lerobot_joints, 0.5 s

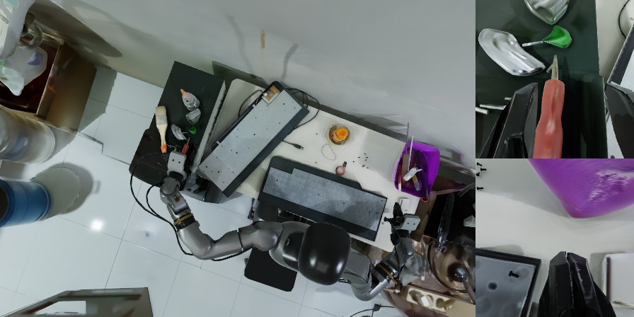R joints 19 -30 -30 -7 24 19 42, 244 -311 49, 87 19 -46, 21 -98 0, 0. L joints 71 68 69 15 -71 19 -48, 148 471 178, 85 9 -52, 10 -99 -2, 41. Camera 75 248 1243, 10 5 -99, 35 -94 -1
{"right_j1.pos": 18.8, "right_j2.pos": -30.3, "right_j3.pos": -29.8, "right_j4.pos": -7.4, "right_j5.pos": 23.6, "right_j6.pos": 18.7, "right_j7.pos": 42.1, "right_grip.pos": 0, "left_j1.pos": 71.0, "left_j2.pos": 68.2, "left_j3.pos": 69.4, "left_j4.pos": 15.3, "left_j5.pos": -70.6, "left_j6.pos": 18.8, "left_j7.pos": -48.1, "left_grip.pos": 50}

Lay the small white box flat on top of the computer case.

{"right_j1.pos": 22.6, "right_j2.pos": -29.2, "right_j3.pos": -34.5, "right_j4.pos": -2.5, "right_j5.pos": 24.5, "right_j6.pos": 14.1, "right_j7.pos": 44.4, "right_grip.pos": 63, "left_j1.pos": 71.0, "left_j2.pos": 68.2, "left_j3.pos": 69.4, "left_j4.pos": 15.2, "left_j5.pos": -70.7, "left_j6.pos": 18.8, "left_j7.pos": -48.1, "left_grip.pos": 52}
